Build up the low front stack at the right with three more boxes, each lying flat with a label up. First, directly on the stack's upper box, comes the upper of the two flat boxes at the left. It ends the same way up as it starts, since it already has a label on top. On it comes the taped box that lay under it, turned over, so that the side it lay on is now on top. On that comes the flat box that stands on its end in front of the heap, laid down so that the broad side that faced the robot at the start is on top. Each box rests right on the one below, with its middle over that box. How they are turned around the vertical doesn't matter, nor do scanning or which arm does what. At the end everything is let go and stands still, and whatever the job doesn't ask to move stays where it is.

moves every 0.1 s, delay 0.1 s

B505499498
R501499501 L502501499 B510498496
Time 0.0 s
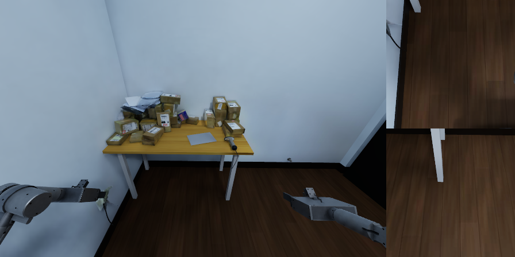C529 R612638343502562578600499498078e608613195 L389637343501582557600500499078e382629228 E500528

R502498501 L502501499 B514497495
B517496494
B518495493
B518495493
B518495493
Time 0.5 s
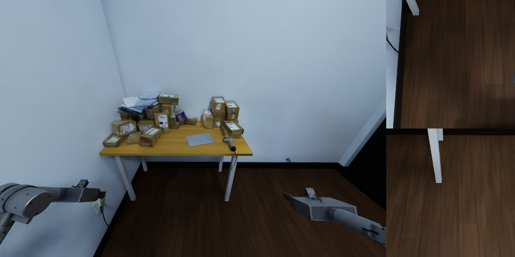C528 R612635343502562578600499497078e608610195 L390634344501582557600500499078e381626229 E500528

B518495493
B518495493
B518495494
B518495494
B517495493
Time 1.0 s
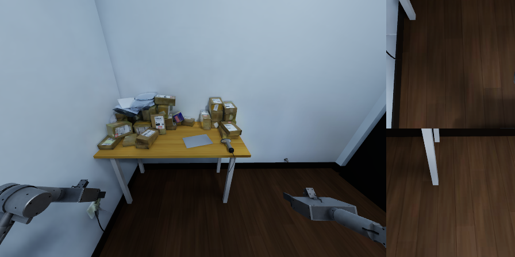C528 R615637345501562578600499499078e613612197 L392636342500582557600500501078e386627226 E500528

B517495493
B517495493
B518495493
B518495493
B518495493
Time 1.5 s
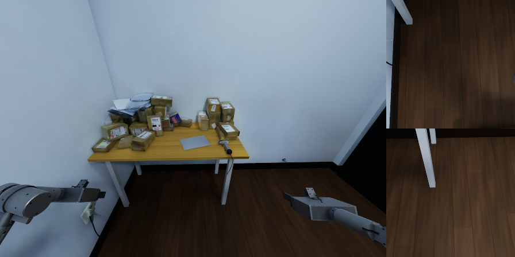C528 R616637348503562578600499497078e610611200 L393635351501582557600500498078e384627235 E500528

B518495493
B518495493
B518495493
B518495494
B518495493
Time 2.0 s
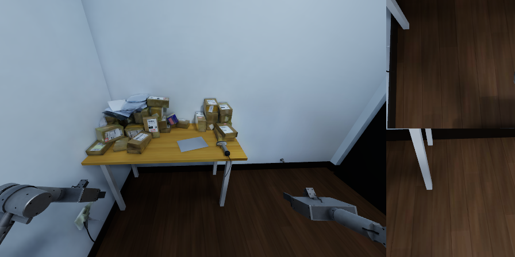C529 R613635344502562578600499498078e608610196 L390634344501582557600500499078e382626228 E500528

B518495493
B517495493
B517495493
B517495493
B518495494
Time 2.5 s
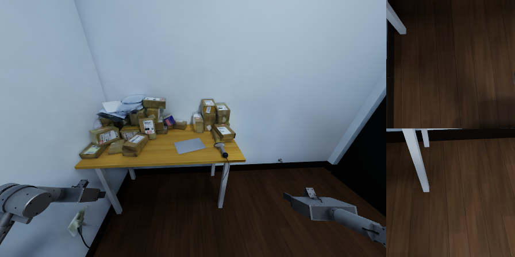C528 R610631345502562578600499499078e607606197 L388630343500582557600500500078e381622227 E500528

B518495494
B518495493
B518495493
B518495493
B518495493
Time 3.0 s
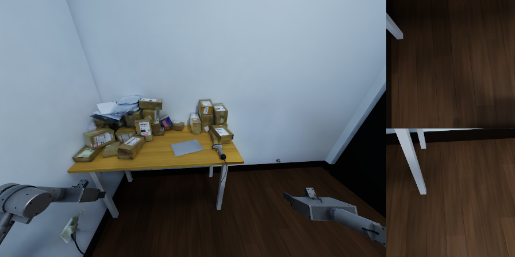C528 R611634348501562578600499499078e609609200 L389633346500582557600500500078e382625231 E500528

B518495493
B518495493
B518495493
B518495493
B518495493
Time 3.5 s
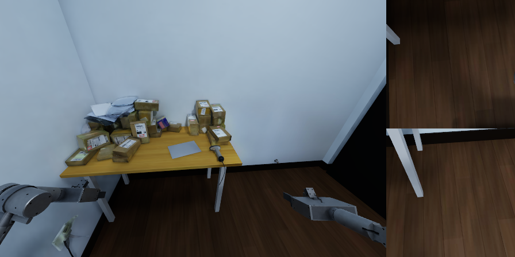C529 R613636343502562578600499498078e609611195 L390635343501582557600500499078e382627227 E500528

B517495493
B517495494
B517495493
B518496493
B518496493
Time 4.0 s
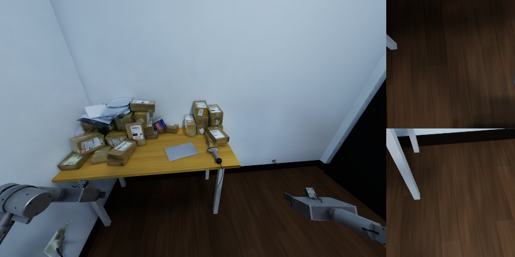C528 R614636344502562578600499498078e610611196 L391635344501582557600500499078e383626229 E500528

B518495493
B518495494
B518495493
B518495493
B518495493
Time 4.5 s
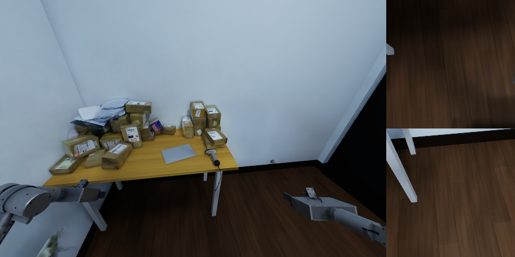C528 R612635345502562578600499498078e608610197 L390634345501582557600500499078e382626229 E500528

B518495493
B518495493
B518495494
B518495494
B518495493
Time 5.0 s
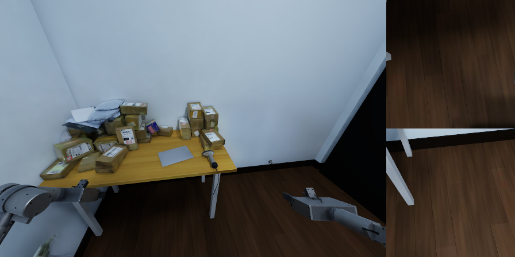C528 R614637344501562578600499499078e612612196 L391636341500582557600500501078e385628225 E500528

B518495493
B518495493
B518495493
B517495493
B517495493
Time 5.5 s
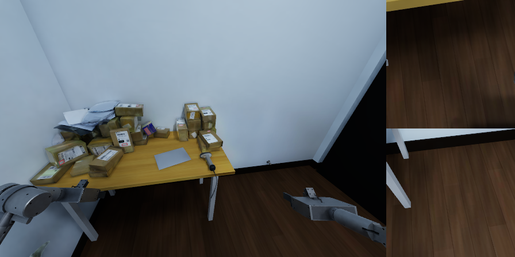C529 R614638345502562578600499498078e611613197 L392637344500582557600500500078e384628228 E500528

B517495493
B518495494
B518495493
B518496493
B518496493
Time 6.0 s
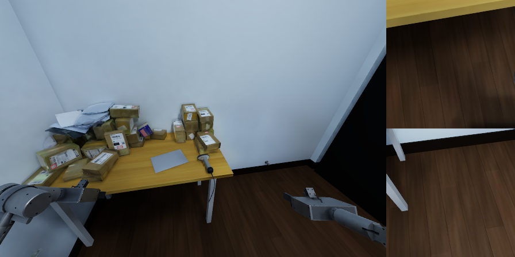C528 R615634341502562578600499498078e611609193 L392633340500582557600500499078e384625225 E500528

B518496493
B518495493
B518495493
B518495493
B518495494
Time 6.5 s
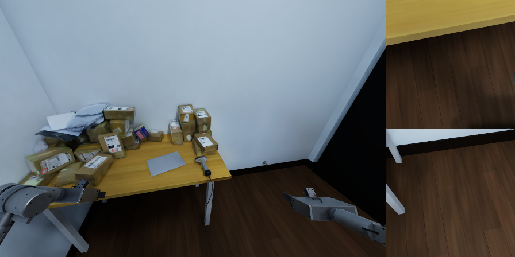C529 R613634347503562578600499497078e608609199 L390633348501582557600500498078e382625233 E500528

B518495494
B518495493
B518495493
B518495493
B518495493
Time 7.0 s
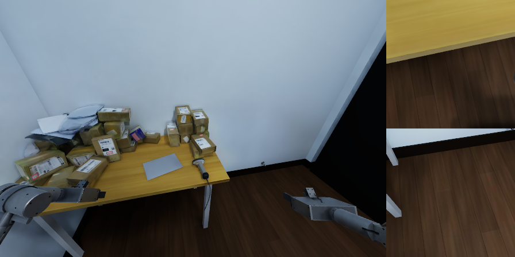C528 R614637345501562578600499499078e611612197 L391636343500582557600500500078e384628227 E500528

B518495493
B518495493
B518495494
B518495494
B518495493
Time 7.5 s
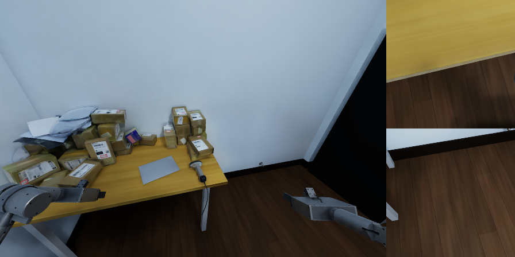C528 R616636345502562578600499498078e612611197 L393635345501582557600500499078e385627229 E500528

B518495493
B518495493
B518495493
B518495493
B518496493
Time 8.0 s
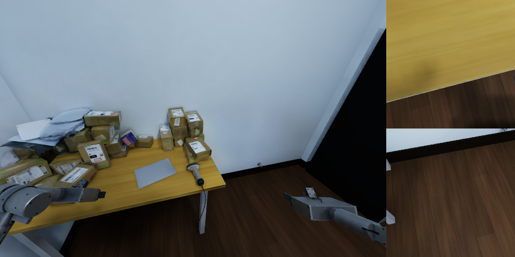C529 R614638341502562578600499498078e610613193 L391637341501582557600500499078e383629225 E500528

B518496493
B518496493
B517495493
B517495493
B518495494
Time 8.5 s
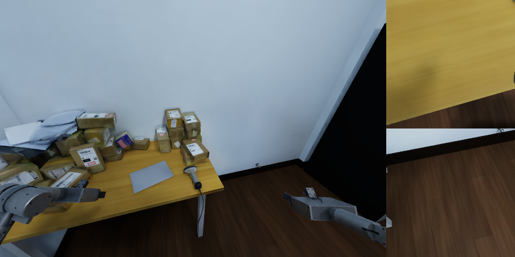C528 R613636345502562578600499498078e609611197 L390635345501582557600500499078e382627229 E500528

B518495493
B518495493
B518495493
B518495493
B518495494
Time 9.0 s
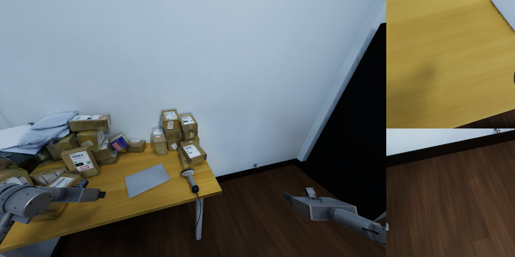C529 R613638343502562578600499498078e609613194 L390637342501582557600500499078e382628227 E500528

B518495494
B518495493
B513497495
B508498497
hold
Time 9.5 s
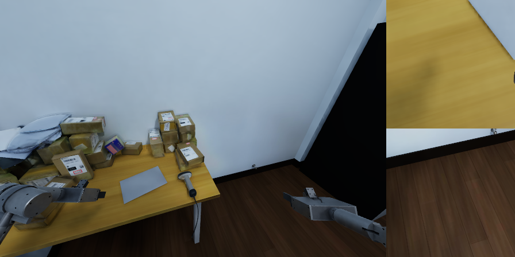C528 R618634343503562578600499497078e612609194 L395633345501582557600500498078e386625229 E501529

hold
hold
hold
E620559
E620559
E576524
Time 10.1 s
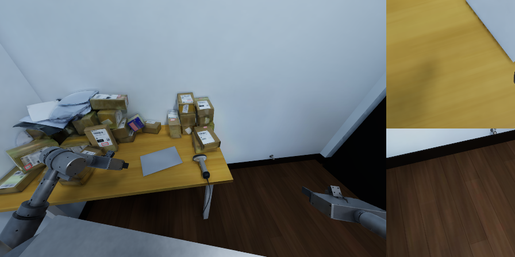C536 R631635324514562577598499482078e604610179 L411634359509582556599500484078e385626246 E510536

E521502
hold
hold
L499500501e499500500
L497500502500498499500e497499500
L494501502499495498500e495498499
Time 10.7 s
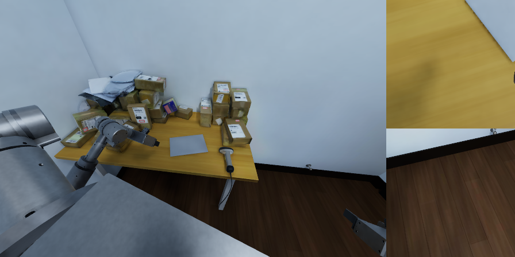C540 R649634282534562570590499457078e584609149 L446633374524582551591499458078e391625272 E524540

L489502504499492497500e492497499
L486502505499490496500e489496498
L483503506498489496500e487495499
L481503507498487495500e485494499
L478503508498485494500e483493498
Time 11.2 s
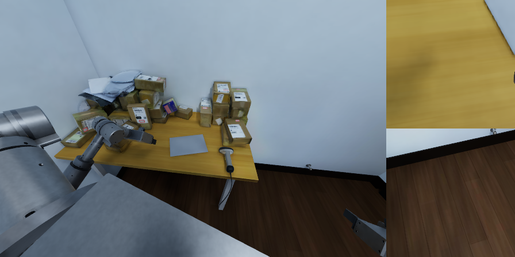C540 R649634282534562570590499457078e584609149 L440634377521582553596491475078e386623272 E524540

L475503508498484493500e481492497
L474502509499482493500e480490496
L472501509499481492500e479489496
L470500509499481492500e478488496
L469499510499480491500e477487496
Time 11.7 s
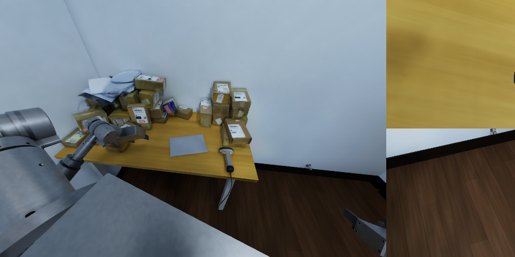C540 R649634282534562570590499457078e584609149 L427635381515581557597477508078e376618270 E524540

L469498510500479490500e477485496
L468497509500479490500e477484495
L467496509500479490500e477483495
L468495510501479490500e477482495
L468494509502480489500e478481494
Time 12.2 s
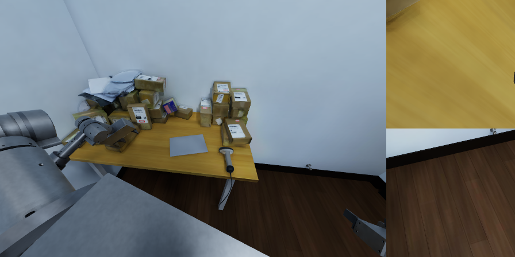C540 R649634282534562570590499457078e584609149 L411633387508579561580458544078e364610269 E524540

L469493508502481489500e478480494
L470492508502481489500e479480496
L472490509502481489500e480480498
L473489508502482489500e481480498
L475489508503483489500e483480496
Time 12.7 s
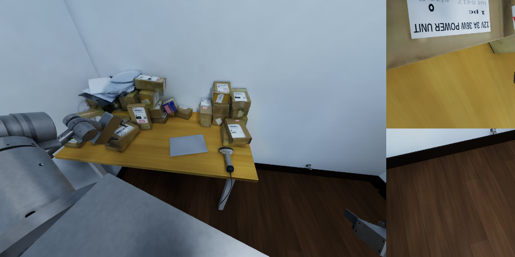C540 R649634282534562570590499457078e584609149 L396629392502576565548442566078e353600266 E524540

L476490507503484490500e484480496
L478489506503486490500e486481497
L481489506503487491500e487482498
L483490506502488492500e488484500
L485490506502490492500e490485500
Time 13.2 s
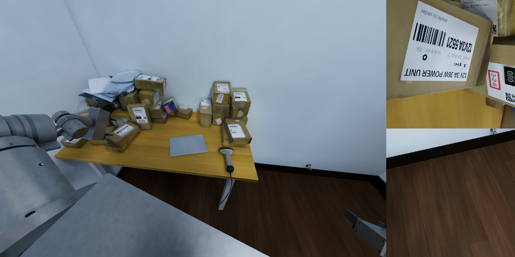C540 R649634282534562570590499457078e584609149 L385624395497572569515432572078e345591265 E524540

L487491505502491493500e492487498
L489492503502492494500e493489499
L492493503502494495500e495491499
L494496502501496497500e496493500
L497498502e497496500
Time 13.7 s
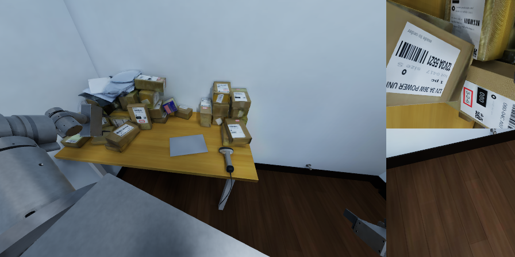C540 R649634282534562570590499457078e584609149 L380620397496571571497429571078e342585265 E524540

L499499501e499498500
hold
hold
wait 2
L502501504500501500460
L504503507500503500460
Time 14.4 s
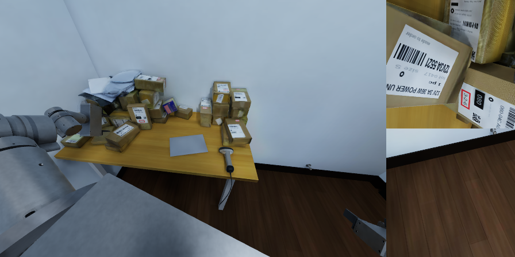C540 R649634282534562570590499457078e584609149 L379620398495571571496429571069e341584266 E524540

L509507514499508500460
L512511521498511500460
L514512525498512500471
L515513525498512500493
L516513526498512500500
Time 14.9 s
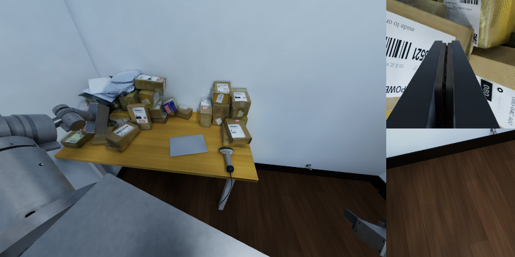C540 R649634282534562570590499457078e584609149 L385625407507573568508431572000e337581275 E524540

L516512526498513500500
L516512526498513500500
L515512526498513500500
L514513524499512500500
L513514521499510500500
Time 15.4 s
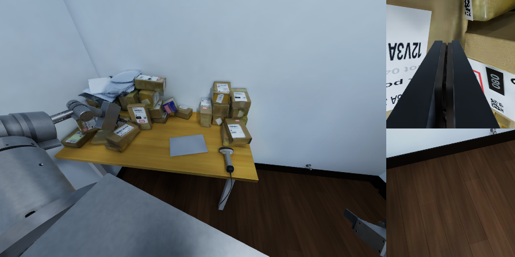C540 R649634282534562570590499457078e584609149 L393632420523575562526434571000e334576291 E524540

L508518510499506500500
L502519502
L498517493
L496512489
L494510487
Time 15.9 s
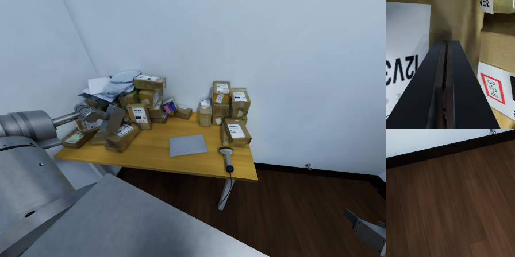C540 R649634282534562570590499457078e584609149 L395640423527575560531434569000e335577296 E524540

L493509487
L492506484
L491504481
L490504480
L490504480
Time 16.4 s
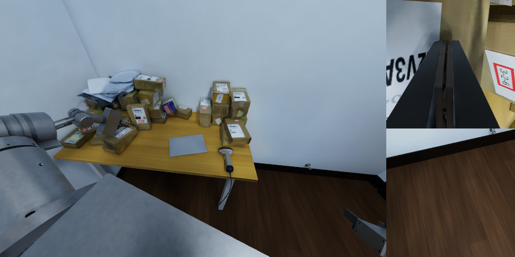C540 R649634282534562570590499457078e584609149 L393641417528574561531432567000e334576288 E524540

L491503481
L491502481
L491498483
L492494486
L496488493
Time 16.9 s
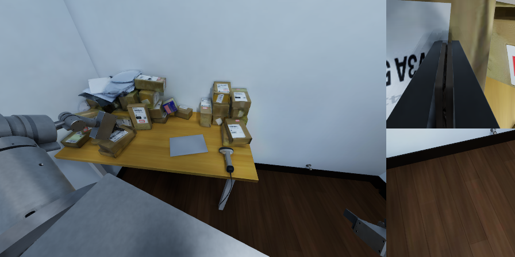C540 R649634282534562570590499457078e584609149 L389640408528575560531434568000e333572280 E524540

L500481500
L507487517
L513496531
L517498536
L518498536
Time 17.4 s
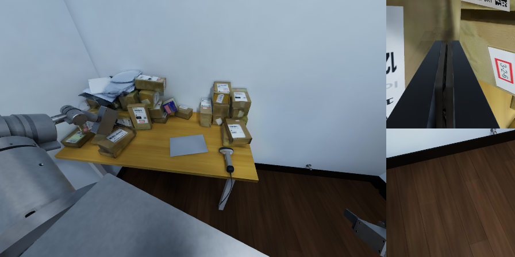C540 R649634282534562570590499457078e584609149 L392636415527576559531435569000e332571287 E524540

L513498526
L509497517
L504499508
L502499502
hold
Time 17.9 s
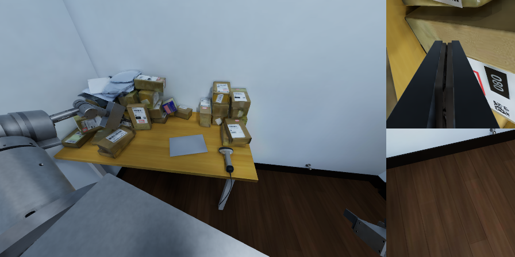C540 R649634282534562570590499457078e584609149 L397635424527575560531434569000e334575298 E524540

hold
L499502500
L499504500
L499509499
L498513499500499500500
L498515499
L498517498499499500500
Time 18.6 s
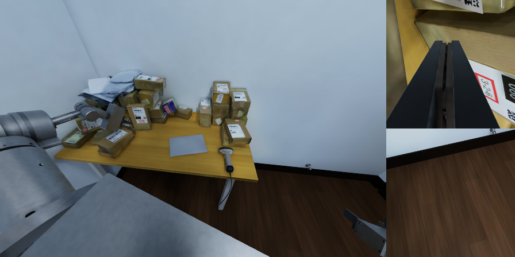C540 R649634282534562570590499457078e584609149 L396640424527576560531435569000e334576297 E524540

L495510490
L492502483
L489500474
L486502468
L484502466
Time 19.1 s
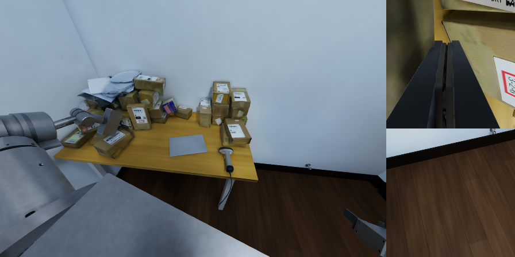C540 R649634282534562570590499457078e584609149 L392642416527576560530435570000e334575289 E524540

L484502466
L491486481
L497471495
L494470489504496500540
L490477476508493500540
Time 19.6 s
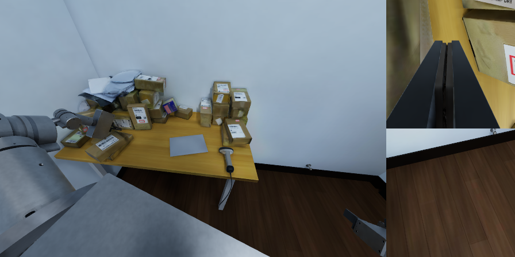C540 R649634282535562570590499456078e584609149 L388635406526575560529434569008e333569274 E524540

L481489455511489498540
L475494443514486497540
L472498437515484497527
L473497437515484497506
L473498436515484497500
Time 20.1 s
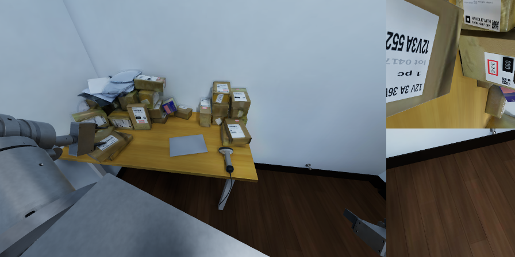C540 R649634282534562570590499457078e584609149 L377629381513557581512418556078e354572232 E524540

L473497437515484497500
L477507447514492497500
L482517457514501498500
L491529472514512498500
L497537485513519499500
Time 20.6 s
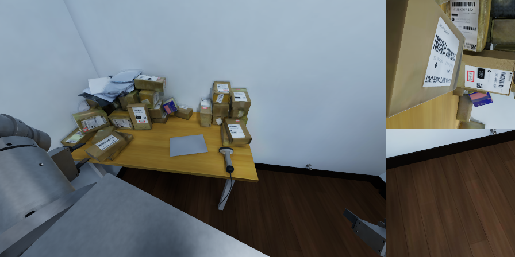C540 R649634282534562570590499457078e584609149 L366633355506531595501405531078e373555211 E524540

L501528494510517500500
L502518498506511499500
L502508500503505500500
L501502501e501505501
hold
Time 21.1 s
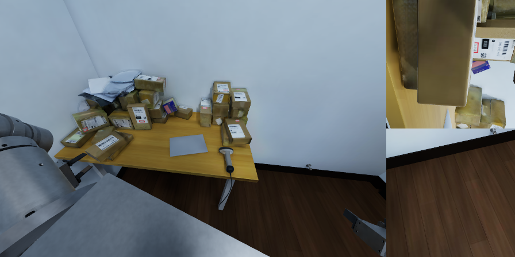C540 R649634282534562570590499457078e584609149 L366644352526519595505402518078e356558224 E524540

hold
hold
hold
L499500504
L498500508500502500500
L497500517500503499500
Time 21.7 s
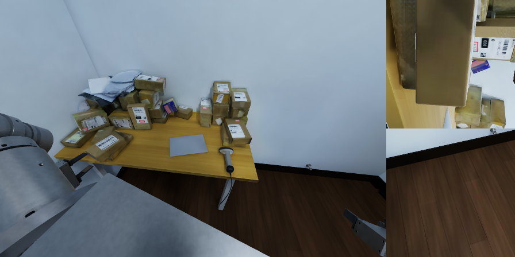C540 R649634282534562570590499457078e584609149 L366644353527519595505402518078e356559224 E524540

L497501524500503500500
L501502524
L503503521500502500500
L504503517
L505502516e500512505
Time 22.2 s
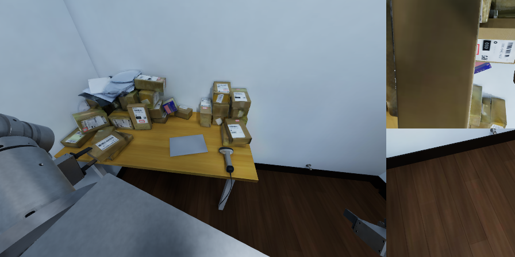C540 R649634282534562570590499457078e584609149 L366645364531519593506402518078e351563231 E524540

L504501511e503510501
L502500507
L500501503500500500460
L500500501500500500460
L500500500500500500460
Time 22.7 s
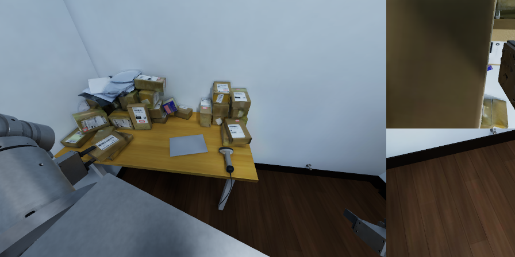C540 R649634282534562570590499457078e584609149 L367646368531519593506402518054e350567233 E524540

L500500500500500500460
L500499500500500500460
L500500500500500500460
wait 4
L500496500502500499490
L500492500503500499490
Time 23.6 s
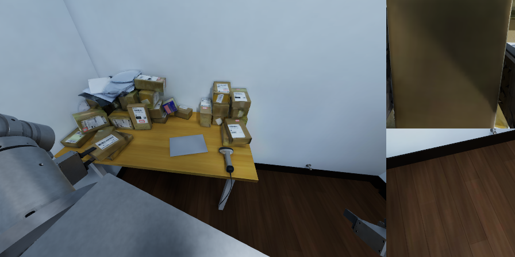C540 R649634282534562570590499457078e584609149 L367646368531518593506402518047e351566232 E524540

L501483500506500498490
L502475500508500497490
L517470500507504498460
L532466501506509498460
L545468503504512498460
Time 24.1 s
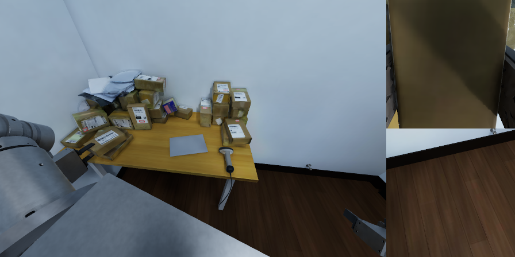C540 R649634282534562570590499457078e584609149 L372634368535507593502400507043e351566231 E524540

L553471504502512499490
L558479508501511500490e496501505
L561488511501510500490
L563492513501509499490
L563493513501508499490
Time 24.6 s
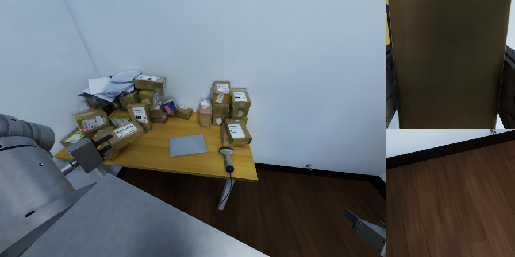C540 R649634282534562570590499457078e584609149 L401624371553504585503400503043e348566235 E524540

L563494514501508500490
L564495514500509500490
L565494514500509499490
L564494514501508499490
L564495514501508500490
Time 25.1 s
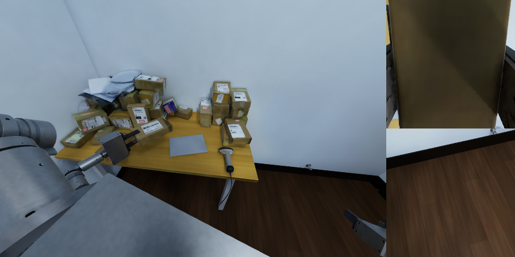C540 R649634282534562570590499457078e584609149 L434622378565504576503400503043e348580246 E524540

L564495514500508500490
L565494515500508499490
L565495515501508499490
L565495515501508499490
L565496515501508499490
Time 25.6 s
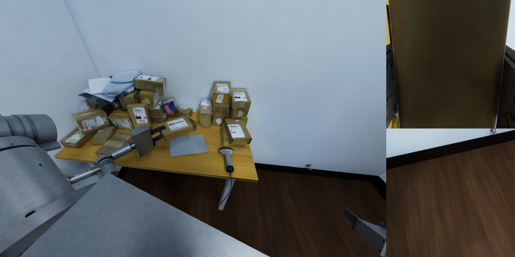C540 R649634282534562570590499457078e584609149 L468621385575504566503400503043e354600265 E524540

L565496515501508499490
L565496515500508500490
L565496516500508500490
L564496516501508499490
L564497516501507499490
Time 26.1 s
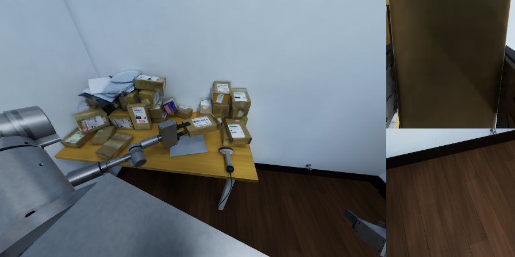C540 R649634282534562570590499457078e584609149 L501621393584505554504400502043e368615291 E524540

L565497515501507499490
L565496515500508499490
L565496515500508500490
L563497515501507500490
L561498514501507499490
